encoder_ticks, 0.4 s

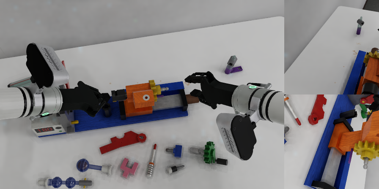R joints 49 76 5 86 135 20 48, 450 -121 120, 62 47 -63, 55 31 77, 33. L joints -43 -97 -70 -36 73 -57 86, 459 91 105, 26 -71 -66, -92 -39 6, 0. Camera 110 55 785, 45 -7 -89, -15 -99 0
2602,2907,2105,3029,3589,2281,2594,33,1557,943,1256,1634,2875,1401,3027,0

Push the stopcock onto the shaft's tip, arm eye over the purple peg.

2931,2905,1839,3088,3999,2378,2467,33,1558,943,1256,1634,2875,1401,3027,0
